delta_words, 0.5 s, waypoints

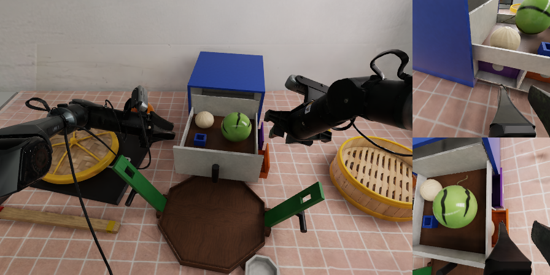R 178 376 426, -21 83 52, 94 31 -11, 36. L -95 439 512, 90 38 19, 20 2 -98, 33. Camera 510, 1 67 74, 100 -1 0

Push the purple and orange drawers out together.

R left 4 down 35 away 25 tipnear 6 ccw 1 tipleft 3 close 1 L open 1
